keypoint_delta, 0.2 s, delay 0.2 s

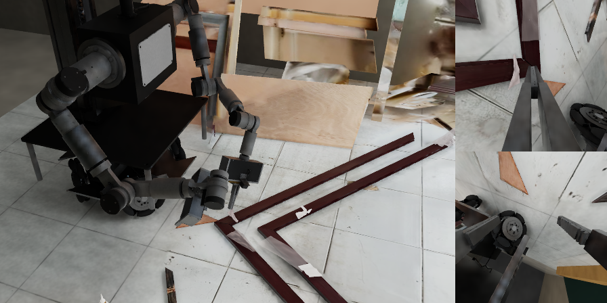R -151 1002 1124, -41 79 44, -20 40 -90, 91. L 12 1082 1239, -26 87 -42, -79 -44 -43, 0. Camera 1166, 0 56 83, 100 0 0

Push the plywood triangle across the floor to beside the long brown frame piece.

R492492482502498503500501495 L417532492464497530469496515
